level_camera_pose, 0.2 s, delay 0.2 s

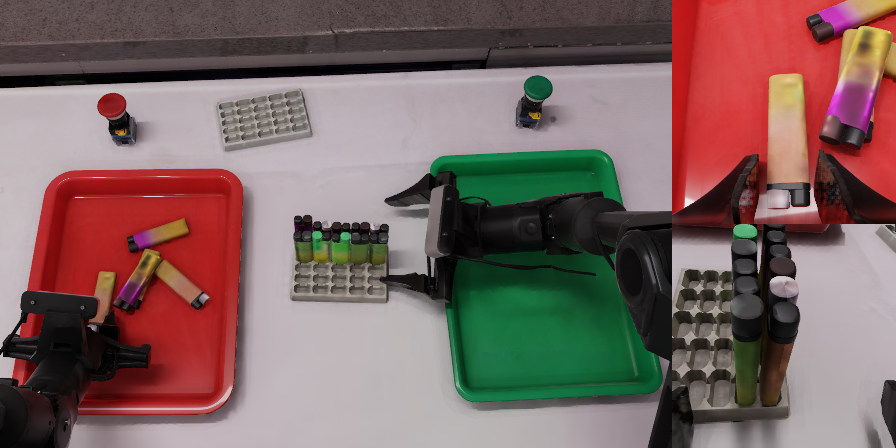R 69 844 381, -84 52 14, 10 -12 99, 100. L -293 855 278, -3 70 71, 99 10 -6, 31. Camera 871, 0 90 43, 100 0 0
R517711345416552514510488599100 L427714319497570571599510494031

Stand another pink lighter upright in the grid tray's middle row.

R518712345417554513508488599100 L427714319497571570599510494013
